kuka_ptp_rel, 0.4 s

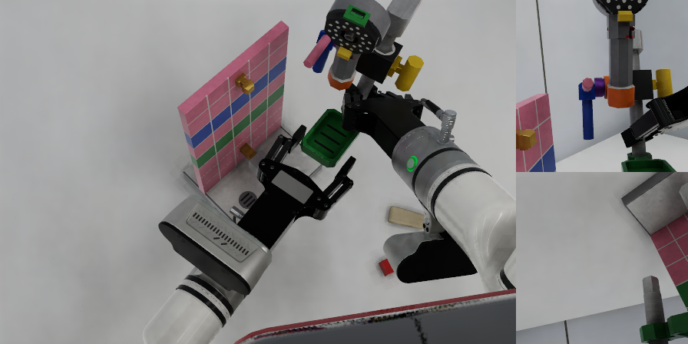R joints 10 110 -137 -113 -22 65 252, 410 -113 209, 80 14 -58, -1 98 22, 16. L joints -20 -111 162 71 -72 36 39, 349 -55 196, 70 -69 -17, -70 -71 0, 58. Camera 100 55 831, 35 -6 -93, -16 -99 0

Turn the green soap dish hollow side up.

R: GRIP(0.0)
L: PTP_REL {A1 3.72, A2 1.22, A3 -1.70, A4 2.50, A5 4.36, A6 -1.91, A7 -0.80}
L: GRIP(59.0)
